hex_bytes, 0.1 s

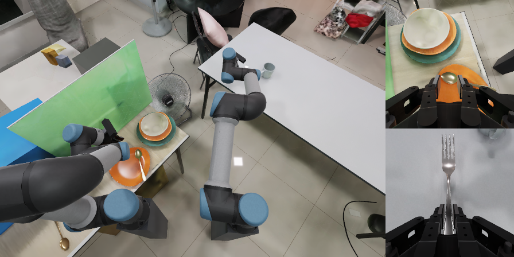R 307 1152 1074, 31 91 28, 67 0 -75, 13. L -351 1005 482, 40 87 29, 58 0 -81, 28. Camera 1229, 1 87 49, 100 -1 0

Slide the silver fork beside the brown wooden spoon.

800800800800800800FE88748518207CC80085BAC8
